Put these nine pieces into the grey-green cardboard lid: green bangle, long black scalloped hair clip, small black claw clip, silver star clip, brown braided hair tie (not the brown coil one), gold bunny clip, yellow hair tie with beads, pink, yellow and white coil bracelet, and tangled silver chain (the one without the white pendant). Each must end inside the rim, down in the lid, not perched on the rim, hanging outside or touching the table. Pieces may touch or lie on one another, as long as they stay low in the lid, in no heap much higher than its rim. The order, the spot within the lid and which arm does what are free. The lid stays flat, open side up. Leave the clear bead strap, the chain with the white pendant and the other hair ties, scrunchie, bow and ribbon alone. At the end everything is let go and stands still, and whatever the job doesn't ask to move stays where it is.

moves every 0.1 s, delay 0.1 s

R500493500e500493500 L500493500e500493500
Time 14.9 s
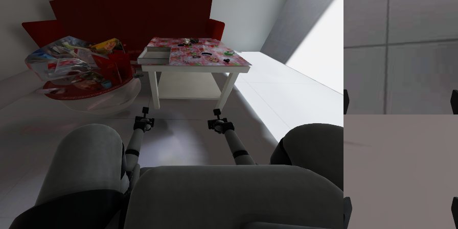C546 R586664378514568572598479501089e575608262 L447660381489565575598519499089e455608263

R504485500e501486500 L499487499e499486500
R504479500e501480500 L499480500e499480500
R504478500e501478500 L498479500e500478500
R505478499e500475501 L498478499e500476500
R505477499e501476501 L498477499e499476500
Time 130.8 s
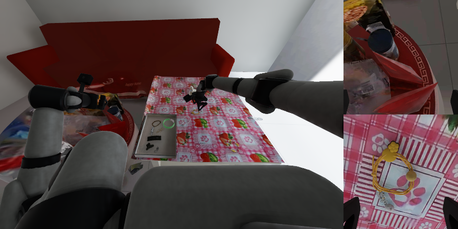C546 R546628393499600501470499595074e568542311 L404585359489565575598519498089e421587254

R499518493
R499521494
R499520496
R500516497
R500512499
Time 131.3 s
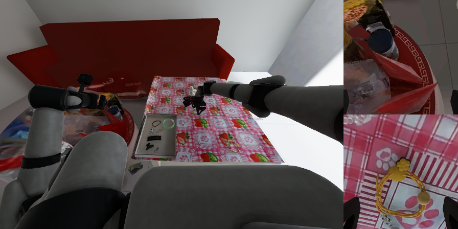C546 R545636391500600500470500595074e567546311 L404585359489565575598519498089e421587254

R498506500
R499502500
R499501499499501500494
R499501499499501500494
R500501498499500500489
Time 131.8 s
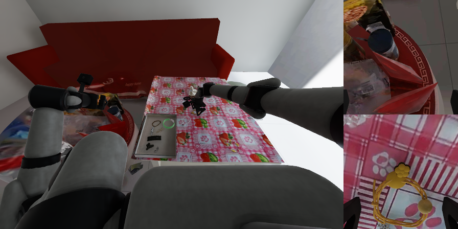C546 R545638391500600500470500595070e566547312 L404585359489565575598519498089e421587254

R501501498499500500489
R501501498499500500489
R501501498499501500489
R501501498499501500489
R501501498499500500489
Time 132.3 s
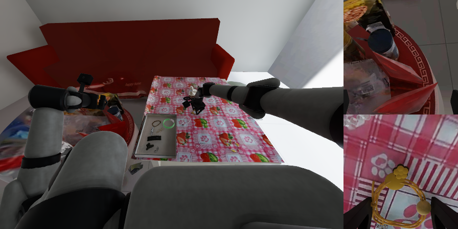C546 R545638391500600500470500595050e566547312 L404585359489565575598519498089e421587254

R500501498499500500489
R501501498499501500494
R501501498499501500494
R501486498499501500494
R501471498499500500505
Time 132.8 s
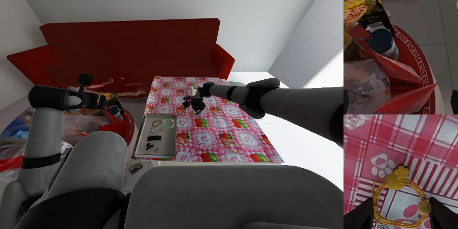C546 R545638391500600500470500595048e566547312 L404585359489565575598519498089e421587254

R502461499
R506456504
R506473501
R505491498
R504501496
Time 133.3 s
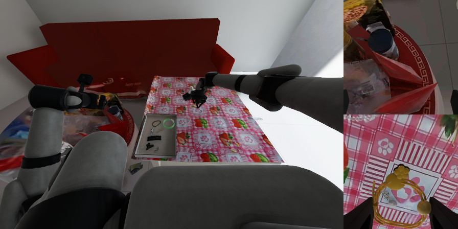C546 R544623392500600501469499595048e570539310 L404585359489565575598519498089e421587254

R503502496
R502501497
R503500497
R502500497
R502501497
R502500497
R502500497
R502500497
R502500497
R502501497
R502501498
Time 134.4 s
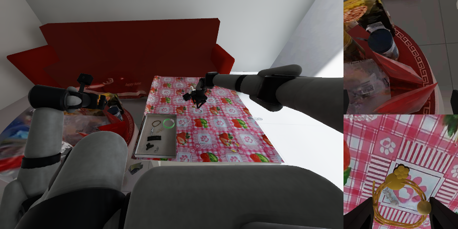C546 R544623391500600500469500595048e571539310 L404585359489565575598519498089e421587254

R502500499
R502500499
R502500499
R502500499
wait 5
R499499499
R498498498
R492498493
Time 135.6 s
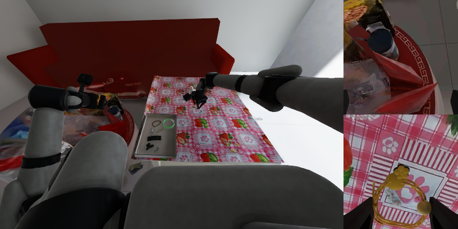C546 R545624391500600499470500595048e571539310 L404585359489565575598519498089e421587254

R487497489
R476496481501497500500
R470491477502496500500
R460490469502496500500
R455490464502496500500
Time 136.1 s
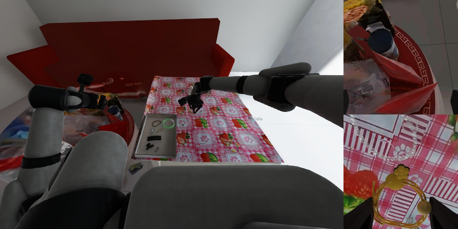C546 R535625379500600497467503594048e574536309 L404585359489565575598519498089e421587254

R450490459502495501500
R448490457502494501500
R448490456502494500500
R446491455502495500500
R444497456502495501500
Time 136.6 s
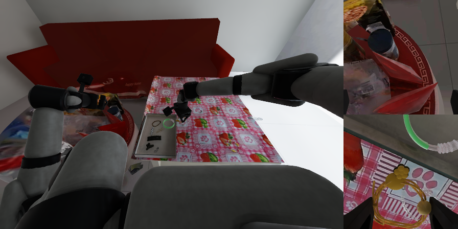C546 R512622356501600497461503592048e573533308 L404585359489565575598519498089e421587254

R447505458501495501500
R466522473501496501500e482523507
R478535484501497501500e487531505
R493535493
R498525500
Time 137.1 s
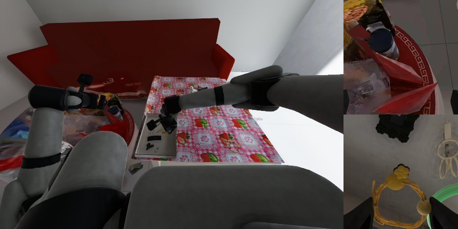C546 R495630341501600497456502590048e564539311 L404585359489565575598519498089e421587254

R497511503501499501514
R496503504502499501514
R496499503502499501510
R496498504
R497497504
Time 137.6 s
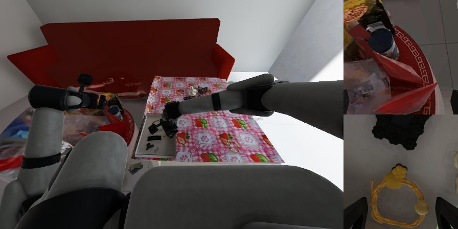C546 R495636341501600497456503590060e563544311 L404585359489565575598519498089e421587254

R497497504
R497497503
R497498503
R496498503
R496497504
R496497504
R497497504
R497497503
R497497503
R497497503
R497498503
R497498503
R497498503
R497497502
R497497502
R497498502
R498498502
R497498502
R498498502
R498498502
R497498502
R497498502
R498496502
R498495502
R498488502
R498481500
R502466501501501501494
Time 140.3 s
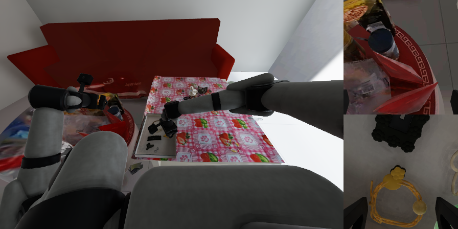C546 R494634341500600498455502589060e564542310 L404585359489565575598519498089e421587254

R509456500500503500494
R532463495501504500489
R552474489501505499489
R571491485500507499489
R576499485501508499489
